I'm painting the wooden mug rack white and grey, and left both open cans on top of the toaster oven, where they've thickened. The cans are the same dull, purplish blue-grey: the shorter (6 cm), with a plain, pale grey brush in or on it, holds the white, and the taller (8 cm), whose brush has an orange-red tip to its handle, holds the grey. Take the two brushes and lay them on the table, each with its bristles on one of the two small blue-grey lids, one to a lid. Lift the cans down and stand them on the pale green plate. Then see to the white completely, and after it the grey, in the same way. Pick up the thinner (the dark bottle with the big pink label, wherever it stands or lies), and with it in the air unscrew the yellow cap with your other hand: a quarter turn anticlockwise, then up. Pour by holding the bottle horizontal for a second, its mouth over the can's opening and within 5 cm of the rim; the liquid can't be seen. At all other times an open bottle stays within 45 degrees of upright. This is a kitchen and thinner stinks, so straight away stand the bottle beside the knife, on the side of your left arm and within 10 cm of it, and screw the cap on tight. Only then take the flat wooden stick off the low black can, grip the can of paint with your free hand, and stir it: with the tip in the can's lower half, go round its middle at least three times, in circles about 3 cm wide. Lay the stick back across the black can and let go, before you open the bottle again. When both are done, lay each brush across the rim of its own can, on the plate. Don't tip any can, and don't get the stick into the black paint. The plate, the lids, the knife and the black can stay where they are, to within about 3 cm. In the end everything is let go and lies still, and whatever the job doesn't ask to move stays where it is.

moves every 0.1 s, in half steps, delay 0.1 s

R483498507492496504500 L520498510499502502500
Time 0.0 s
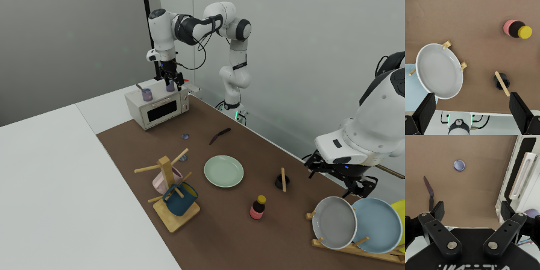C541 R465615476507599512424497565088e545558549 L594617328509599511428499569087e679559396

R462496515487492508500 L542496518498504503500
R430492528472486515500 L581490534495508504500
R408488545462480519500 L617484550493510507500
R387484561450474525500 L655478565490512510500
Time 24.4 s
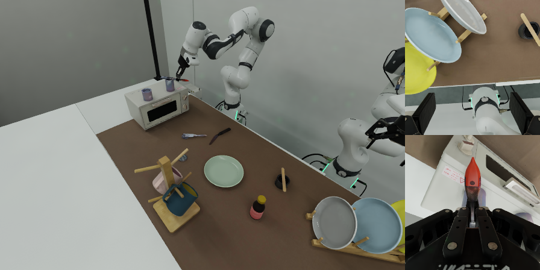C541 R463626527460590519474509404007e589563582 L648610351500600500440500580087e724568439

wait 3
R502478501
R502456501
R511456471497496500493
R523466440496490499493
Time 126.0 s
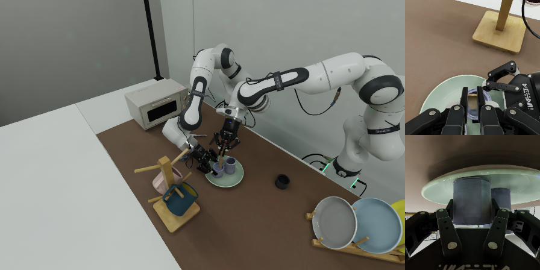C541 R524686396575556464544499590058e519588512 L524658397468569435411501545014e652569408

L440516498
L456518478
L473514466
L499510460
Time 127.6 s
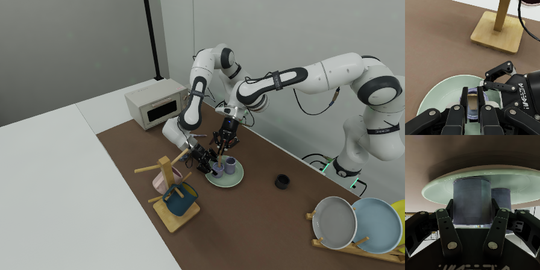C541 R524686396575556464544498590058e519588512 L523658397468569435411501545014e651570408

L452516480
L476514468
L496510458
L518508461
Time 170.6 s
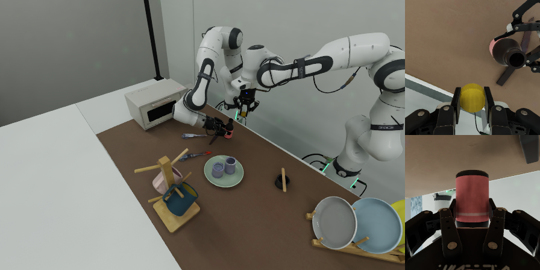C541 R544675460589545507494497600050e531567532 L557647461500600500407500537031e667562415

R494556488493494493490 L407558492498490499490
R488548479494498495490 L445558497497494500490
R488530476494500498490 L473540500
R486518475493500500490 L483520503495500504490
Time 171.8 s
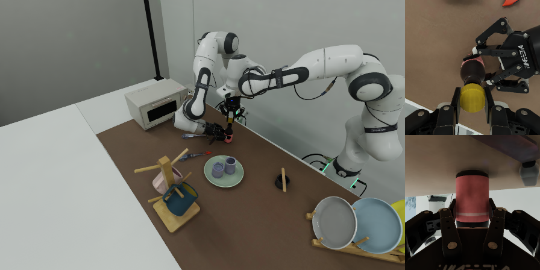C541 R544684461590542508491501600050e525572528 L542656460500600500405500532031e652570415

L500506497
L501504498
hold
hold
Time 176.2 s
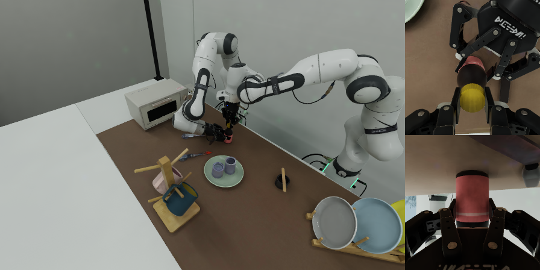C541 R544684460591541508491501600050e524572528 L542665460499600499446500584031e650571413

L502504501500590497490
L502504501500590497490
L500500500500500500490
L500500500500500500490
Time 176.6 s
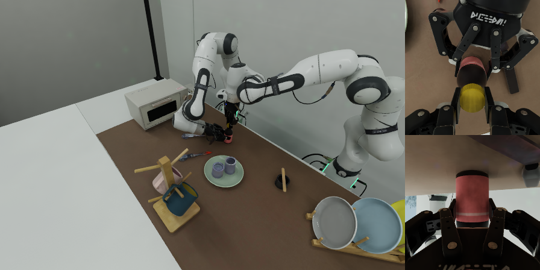C541 R544684460591541508491501600050e524572528 L542665459499600499471500596031e649571412

L500500500500490500490
L500500500500492500490
L500500500500494500490
L500500500500506500490
L500502500500516500490
L500502500500528500490
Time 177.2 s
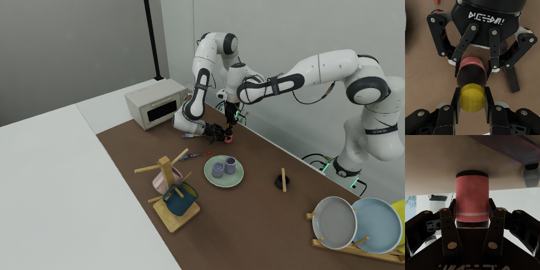C541 R544684460591541508491501600050e524572528 L542665459499600499473500596031e649571412

L500502500500538500490
L500502500500544500490
L500502500500550500490
L500502500498552499490
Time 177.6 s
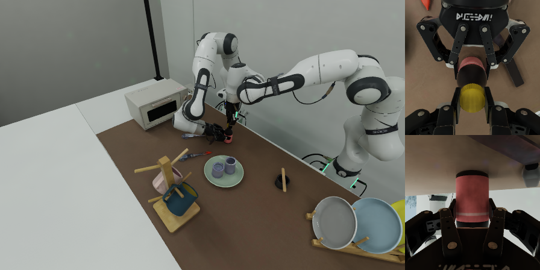C541 R544684460591541508491501600050e524572528 L542665459499600500490500600031e649571412

L500502500498554499490
L500502500498554499490
L500502500498556499490
L500502500498556499490
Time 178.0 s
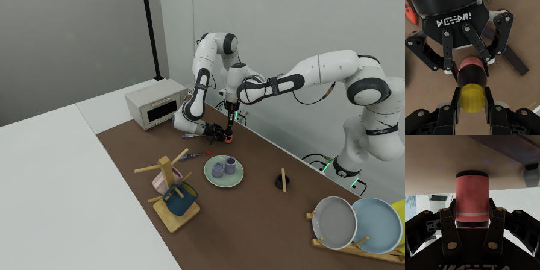C541 R544684460591541508491501600050e524572528 L542665459499600500517501599031e649571411

L500502500498556499490
L500502500498554499490
L500500500498556499490
L500500500498554499490
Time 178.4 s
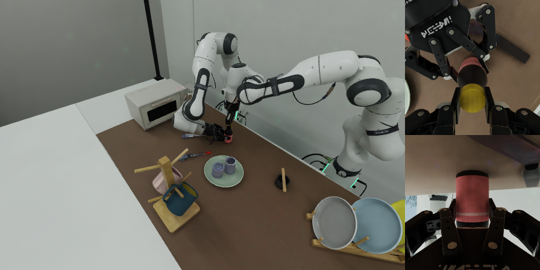C541 R544684460591541507491501600050e524572528 L542665459498600500541501591031e649571410

L502500501498552499490
L502500501498540499490
L500500503498528499490
L500500503498518499490
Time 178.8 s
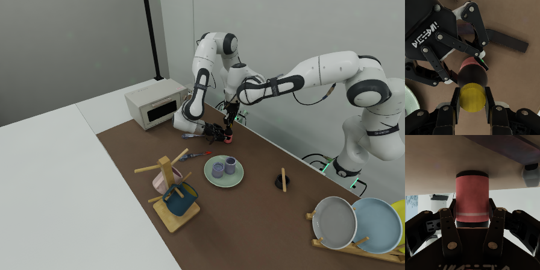C541 R544684460591541507492501600050e524572528 L542665459498600500558501582032e649571410

L500500503498512499490
L500500503501510498490
L500500503501508498490
L500500503501506498490
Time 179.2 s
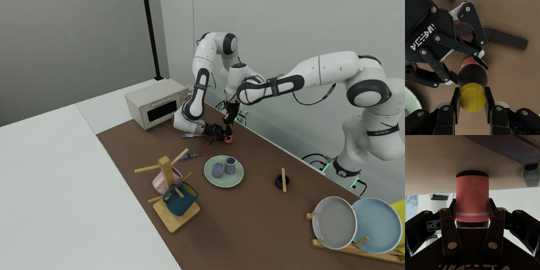C541 R544684460591541507492501600050e524572528 L542666459498600499561502579032e649571410

hold
hold
hold
hold
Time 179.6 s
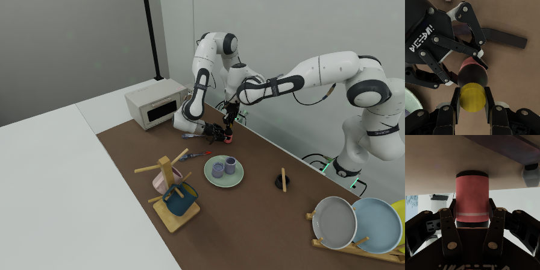C541 R544684460591541507492501600050e524572528 L542666459498600500563501578031e649571409

hold
hold
R503502502502496501534 L500500503500500500525
R503502502502496501534 L500500503500500500525
R503502502502496501534 L500500503500500500525
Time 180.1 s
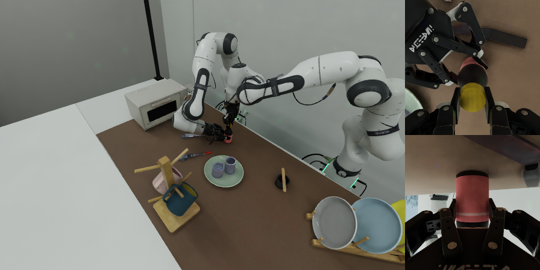C541 R543684460591541506492501600054e524572528 L542666459498600500563501577035e649572409

R505498504502496501526 L500496500500498500516
R503490502501496498514 L496488492
R500486500 L493480490498496503500
R498486499 L493480490498496503500
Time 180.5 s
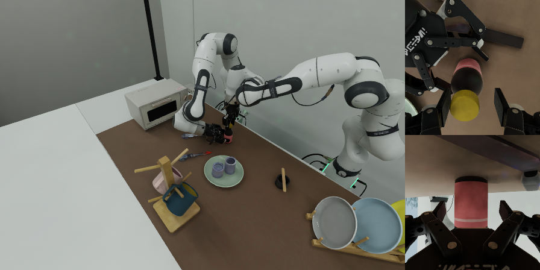C541 R544686460591541507492501600084e524573527 L542668461500600501564500576056e648572409

R498486499 L497484490
R497486498 L503490490
R497488498 L507496490
R496490499 L507498493
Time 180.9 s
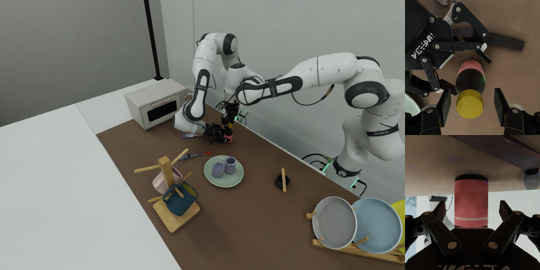C541 R544685460591541508491501600084e524573527 L541666460499600501564500577056e648572409

R497494500 L506498495
L507500497
L506502499
L504504501
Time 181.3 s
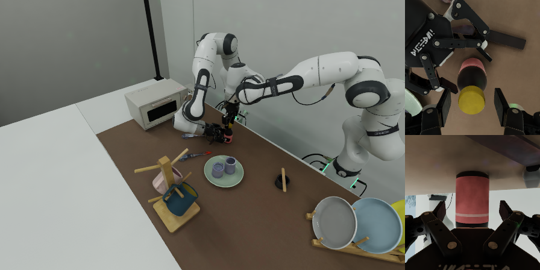C541 R544684460591541508490502600084e524573527 L541665459499600500563501578056e648572409

R480490500 L504482501
R460482498 L502460501
R428458487 L516446477502486494500
R405440478500502503500 L530438455505472486500
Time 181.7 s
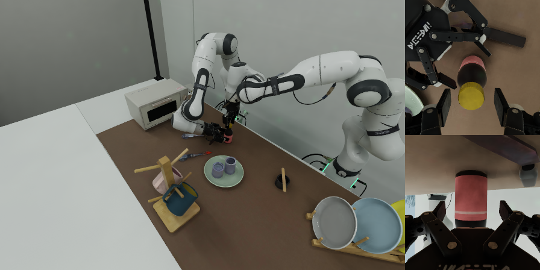C541 R541683460591541509490501599084e524573528 L542663458499600499563502578056e650571409

R421406445501504508500 L554464418513448475500
R446382417502504511500 L571494391521432468500
R477374385503506517500 L582522372523420465500
R498372363502506521500 L592538366522416462500
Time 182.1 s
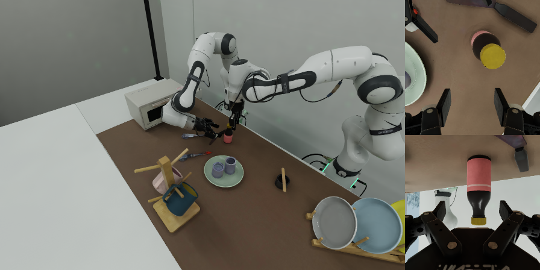C541 R530670454589544507492501600084e523572528 L549658445510600501541495591056e655568408

R509406334500506524500 L598540371524414460500
R512438316500508524500 L599536377522414462500
R508504311498510523500 L597532380522414462500
R500562308499510522500 L594530383521412464500
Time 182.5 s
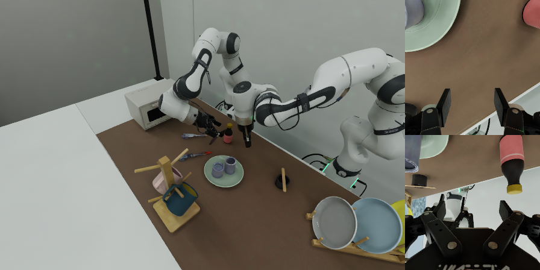C541 R530653433582557505494499600084e527573525 L563665421526595517496484599056e660565402

R493606332500508517500 L590530385521412464500
R489626354502508511500 L587530386523412465500
R488612387501506506500 L584530388523412465500
R486590413499506504500 L581528388523412465500
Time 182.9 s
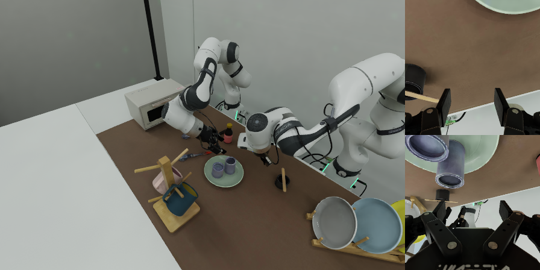C541 R531663411575566503497499600084e525582514 L578670399532588536450484585056e665564397

R486554441499506502500 L575528389525412466500
R488528459499506502500 L570528390523414468500
R490512473 L557526403521422471500
R492508480 L545526414520430475500
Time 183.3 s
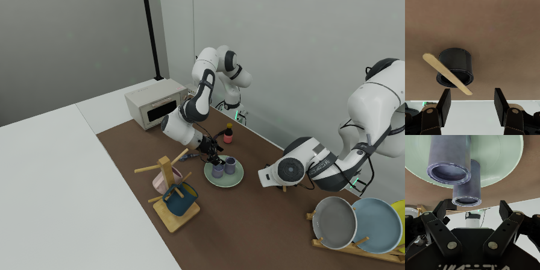C541 R530671405575566502498499600084e523590508 L594675378528579554416492554056e667564390

R496510482 L522524442518444481500
R499514484 L506520460518456486500
R499516487 L488514486515472493500
R499514492 L476508502513484499500
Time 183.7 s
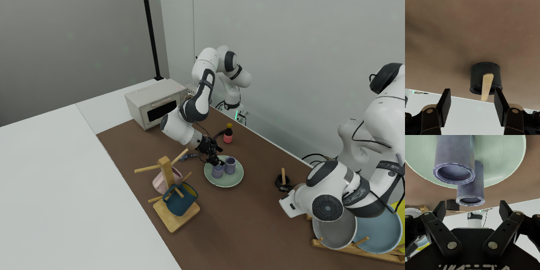C541 R530671403574567501499499600084e522591507 L602678365520574564404502528056e669565385

R499508494 L470502511510492503500
L469500512509496504500
R499496502 L469500512511496505500
R499494502 L469500512511496505500
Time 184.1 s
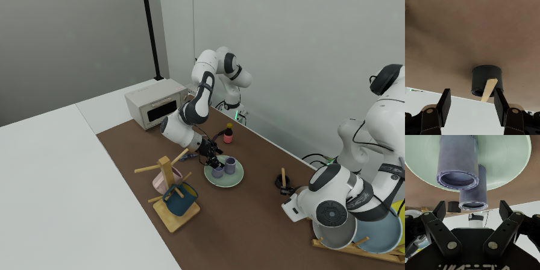C541 R530673402575566501499499600084e522592506 L603679365519573566403503525056e669566384

R500494503 L473502507509498504500
R502496504 L479504502506500502500
R501498506 L486502499
R501498506 L494500498
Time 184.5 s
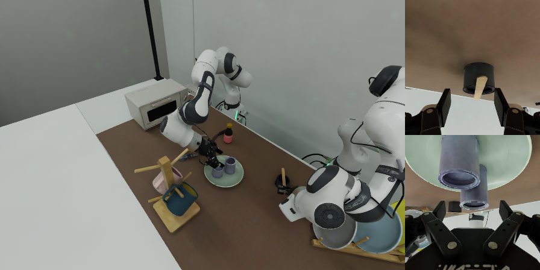C541 R529673402575567501500500600084e522592506 L600679366517571568403501523056e668566383

R501498506 L498498499
R503498507 L503496500
R501498506 L504496498
R501498506 L506498499
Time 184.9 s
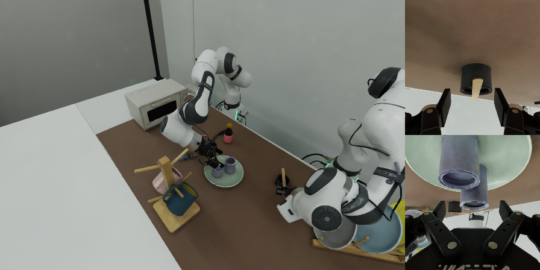C541 R529673402575567501500500600084e522592506 L599679366517570569403500524056e666567381

R501498506 L504498501
R501498506 L504498501
R503498507 L503498502
R503498507 L503498502
R503498507 L503498502
R501498506 L504498501
R502498504 L504498501
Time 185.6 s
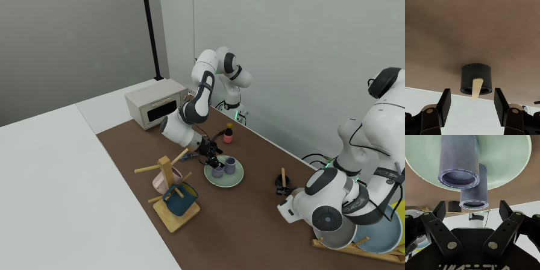C541 R529672402575567501500499600084e522592506 L599679366517570569403500524056e667567381

L504498501
L504498501
L504500501
L504500501
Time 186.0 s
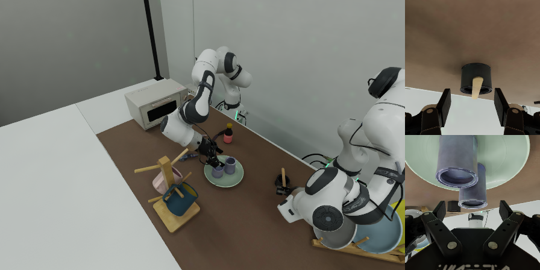C541 R530672402575567501499499600084e522592507 L599678366517570569403500524056e667567382

L503502502
hold
hold
hold
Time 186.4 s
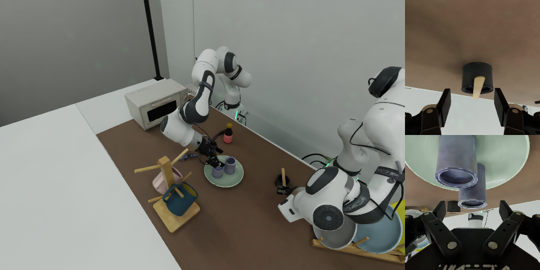C541 R530672402575567501499499600084e522592507 L599678366517570569403500524056e667567382

hold
hold
L494518508499502502486
L487534518498504503486
L490542525498504503487
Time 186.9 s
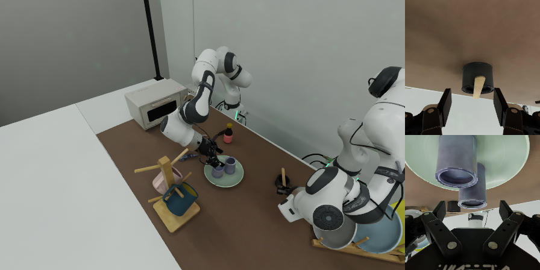C541 R530672402575567501499499600084e522592507 L599679367517570569403500524048e667567382

L492544529
L492534521
L491522513
L489514505
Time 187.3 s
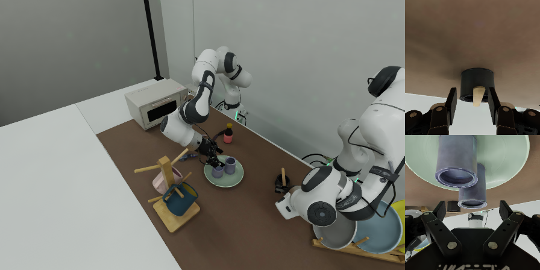C541 R530672402575567501499499600084e522592507 L600683370518571568403500526042e667567382

L486510502
L486510502
L486510502
L489508502
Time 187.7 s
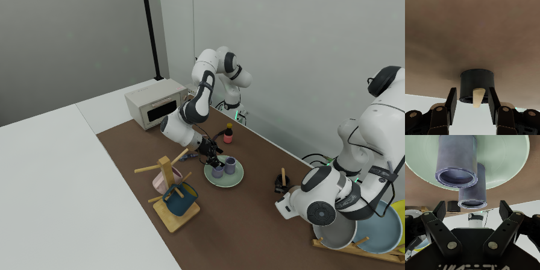C541 R530672402575567501499499600084e522592507 L599684370518571568403499526042e667567382

L492508501
L496508499
L497506498
L498504496
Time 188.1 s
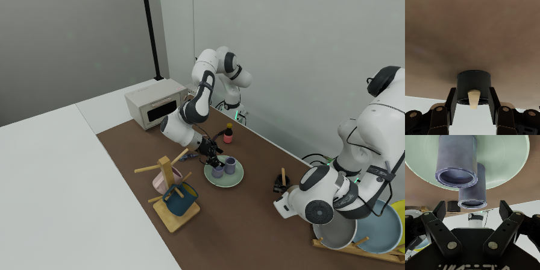C541 R530672402575567501499499600084e522592507 L598684371517571568403499526042e666567382

L498500496
L498498496
L497496498
L497496498
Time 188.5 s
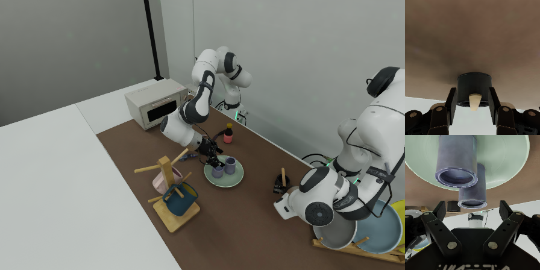C541 R530672402575567501499499600084e522592507 L599685371517571568403499525042e666567382

L498496499
hold
hold
hold
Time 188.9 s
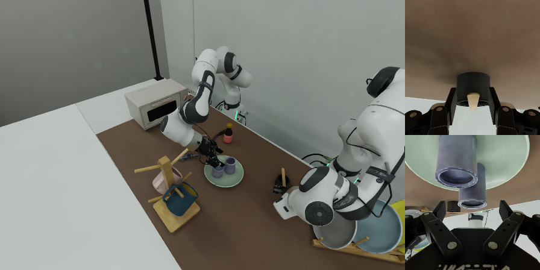C541 R530672402575567501499499600084e522592507 L598685370517571568403499526042e666567382

hold
L502500501501500498460
L502500501501500498460
L502500501501500498461
L502498501501500498478
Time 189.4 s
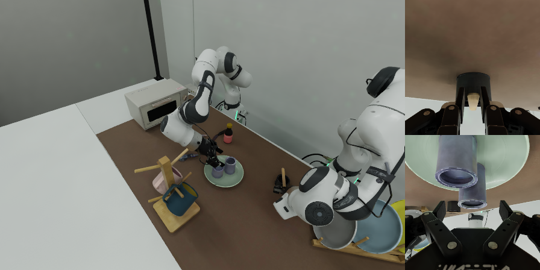C541 R530672402575567501499499600084e522592507 L598685370517571568403499525018e666567382

L502498501501500498486
L500498500501500498486
L500500500500500500486
hold
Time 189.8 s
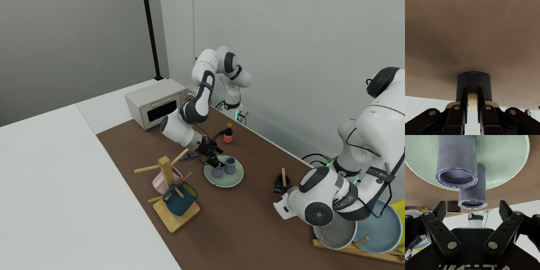C541 R530672402574567501499499600084e522592507 L598685371517571568403499526014e666567382

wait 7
L500478500
L500456500
L479426512484504508490
L459402522469508515490
L422390547440514528490
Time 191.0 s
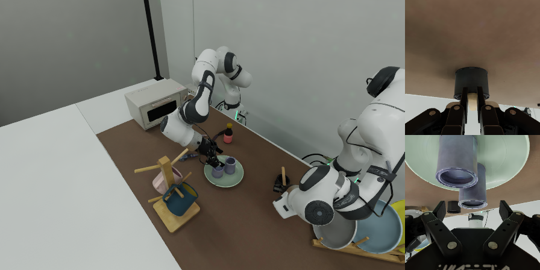C541 R530672402574567501499499600084e522592507 L596681370517572567404498527014e667566384

L393388566416520541490
L381396579399524548490
L387402581392526550490
L393408573391524552490
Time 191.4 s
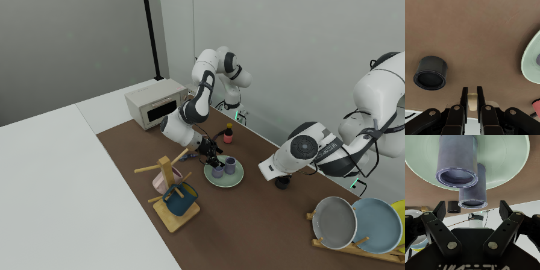C541 R530672402574567501499499600084e522592507 L576665380505593536408490538014e675560400

L393414563393524553490
R516516502 L389416555395524553490
R533530502 L381418555398526552490
R549546503499500502500 L388424552410524549490
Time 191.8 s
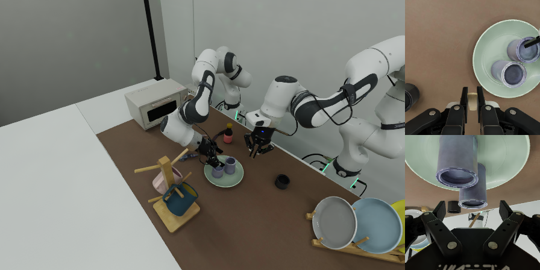C541 R530672402574567501500499600084e523592506 L557651392480597483417492555014e685558414

R563558506 L396430546421522544490
R560552509 L417444529441518534490
R551542512 L427454519454516526490
R532524513 L448474507474510516490
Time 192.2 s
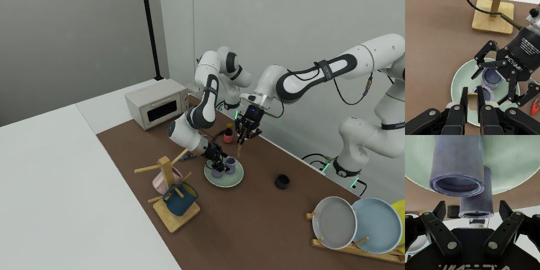C541 R537679401574567501500499600084e524592505 L543641400458577451424499565014e684558418

R517510514 L465488497484506508490
R508502513 L479494492492504504490
R505498514 L487496491493502503490
R505498514 L490494493493502503490
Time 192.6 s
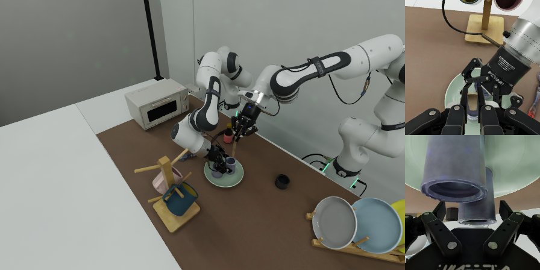C541 R539682401574567501500499600084e525591505 L539639401454572448425500567014e681558417

R505498514 L492494494493502503490
R502498514 L494496498494502501490
R501498513 L496498499
R500498510
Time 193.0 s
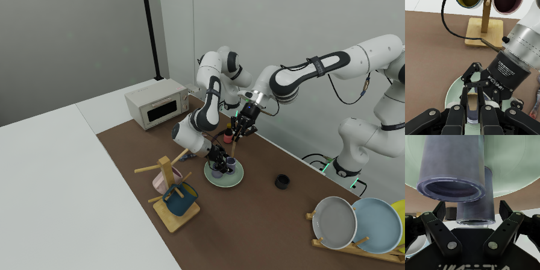C541 R540682402574567501499500600084e525591505 L538638400453570447426501567014e681558417

R498498506
hold
hold
hold
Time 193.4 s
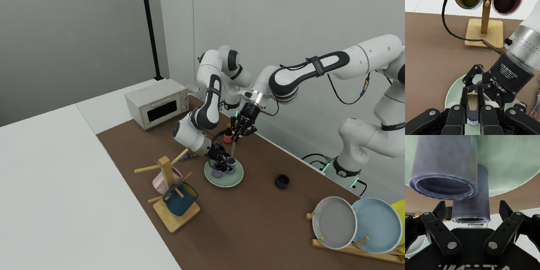C541 R540681403574567500500500600084e526589507 L538638400453570447426502567014e681559417

R501502496
R501502496
R501502496
R501502496
R501502496
R501502496
R501502496500500500460 L500510503
R501502496500500500460 L501522506
R501502496500500500460 L501546506
